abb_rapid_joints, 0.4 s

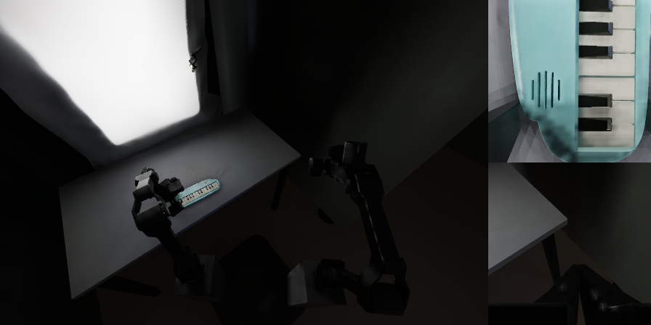R joints -1 70 75 -44 0 1, 353 -256 280, 77 -1 -64, -2 -100 -1, 0. L joints 35 108 69 -52 21 90, 299 387 20, 19 -30 -94, -82 -57 2, 78. Camera -112 38 863, 62 4 -78, 5 -100 -1
T_ROB_R: MoveAbsJ [-1.1,69.8,74.6,-44.3,-0.3,0.6], vmax, fine, tool0;
T_ROB_R: g_MoveTo 0.0;
T_ROB_L: MoveAbsJ [35.1,107.6,68.7,-52.3,20.7,90.3], vmax, fine, tool0;
T_ROB_L: g_MoveTo 77.7;

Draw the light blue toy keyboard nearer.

T_ROB_L: MoveAbsJ [35.7,103.6,63.2,-51.5,20.7,91.8], vmax, fine, tool0;
T_ROB_L: g_MoveTo 37.1;
